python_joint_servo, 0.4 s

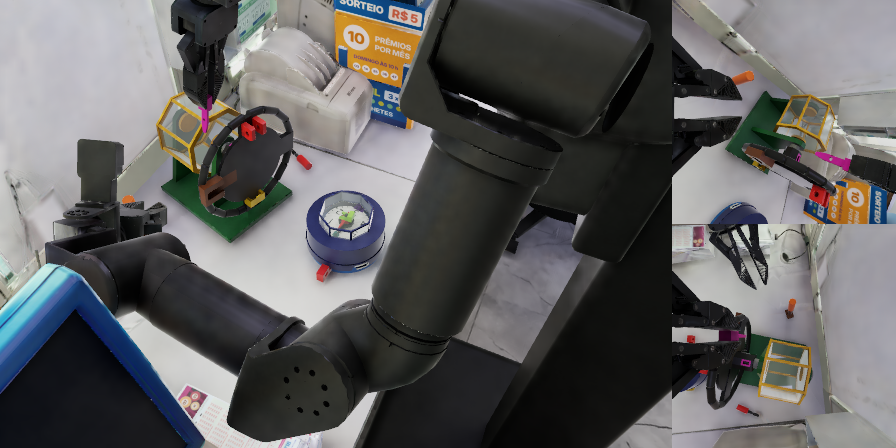R joints -75 -20 76 -88 -153 22 -84, 472 38 298, 14 12 -98, -7 -99 -13, 14. L joints -13 31 -9 -87 -3 15 -65, 502 189 168, 34 -72 -61, -92 -39 -6, 22. Camera -21 596 847, 27 -58 -77, -90 -43 0
right.servo_j([-1.307, -0.354, 1.331, -1.531, -2.678, 0.379, -1.459])
right.gripper.move(0.014)
left.servo_j([-0.236, 0.541, -0.164, -1.512, -0.054, 0.255, -1.126])
left.gripper.move(0.022)

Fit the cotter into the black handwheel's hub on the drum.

right.servo_j([-1.317, -0.398, 1.370, -1.525, -2.801, 0.220, -1.486])
right.gripper.move(0.000)
left.servo_j([-0.362, 0.527, -0.225, -1.381, -0.071, 0.283, -1.176])
left.gripper.move(0.023)
